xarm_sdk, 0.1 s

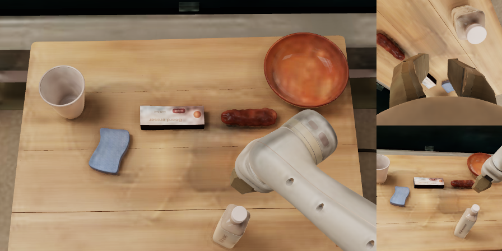R 504 -116 253, 18 16 -97, -79 61 -5, 75. Camera 145 -1 1326, 39 -1 -92, -2 -100 0
arm.set_servo_cartesian([503.8, -116.4, 252.7, -177.3, 13.6, -127.0])
arm.set_gripper_position(446)

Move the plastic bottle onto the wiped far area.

arm.set_servo_cartesian([460.1, -109.7, 260.8, -179.1, 13.6, -122.8])
arm.set_gripper_position(453)
